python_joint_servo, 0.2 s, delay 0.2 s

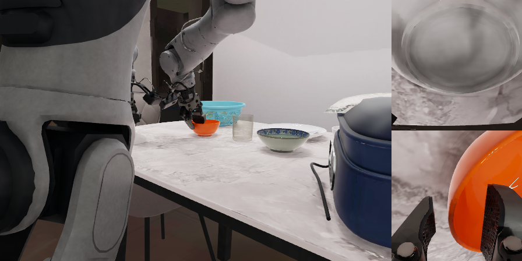R joints -12 -93 -13 -48 -31 -1 67, 519 -15 45, 30 -14 -94, 86 -40 33, 33. L joints 24 -49 -5 -95 35 -28 -72, 366 184 55, 0 0 -100, -100 -9 0, 96. Camera -469 -392 222, 92 35 -18, 36 -93 0
right.servo_j([-0.204, -1.615, -0.227, -0.835, -0.534, -0.013, 1.167])
right.gripper.move(0.033)
left.servo_j([0.422, -0.850, -0.086, -1.665, 0.608, -0.496, -1.253])
left.gripper.move(0.096)

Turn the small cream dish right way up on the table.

right.servo_j([-0.187, -1.594, -0.217, -0.893, -0.533, 0.008, 1.199])
right.gripper.move(0.034)
left.servo_j([0.429, -0.849, -0.081, -1.659, 0.622, -0.495, -1.241])
left.gripper.move(0.097)
